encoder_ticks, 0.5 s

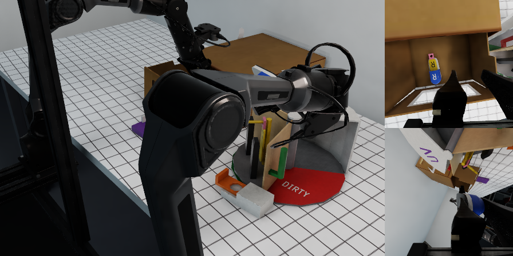R joints 2 85 -64 73 59 57, 353 -107 265, 40 81 -43, -89 22 -41, 34. L joints -15 102 -84 -3 56 -3, 416 213 158, 35 -8 -93, -14 -99 4, 54. Camera -207 -587 626, 51 68 -53, 80 -60 0
2075,3010,1321,2882,2717,2702,34,1882,3208,1094,2017,2682,2018,54

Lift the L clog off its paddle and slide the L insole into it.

2036,2999,1351,2958,2710,2779,0,1766,3182,1103,2039,2612,1971,44
